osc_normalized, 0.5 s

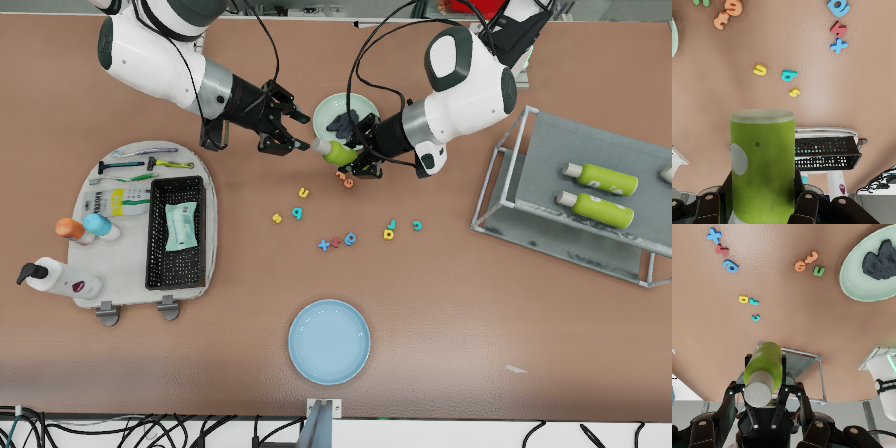R 459 -38 353, -1 73 -69, -100 -1 1, 58. L 470 41 269, -1 -71 -70, 100 0 -1, 47. Camera 882 21 1035, -33 0 -95, 0 100 1

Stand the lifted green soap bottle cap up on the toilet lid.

[0.000, 0.003, 0.000, -0.008, 0.002, 0.001, -0.30, 0.001, 0.001, 0.001, 0.000, 0.000, 0.000, 0.85]
